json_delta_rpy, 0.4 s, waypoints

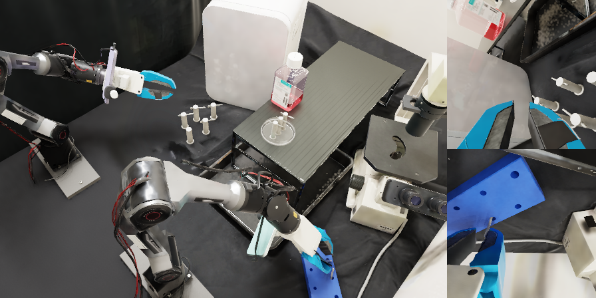R 297 -524 57, 37 -47 -80, 92 32 24, 16. L 345 118 178, 68 -66 -32, -53 -14 -83, 13. Camera -108 -562 904, 44 44 -79, 71 -71 0

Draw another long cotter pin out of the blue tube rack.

{"right": {"position": {"x": 7.2, "y": -3.8, "z": -10.0}, "rotation": {"roll": -0.1, "pitch": -0.1, "yaw": 0.2}}, "left": {"position": {"x": -0.1, "y": 0.0, "z": -0.2}}}
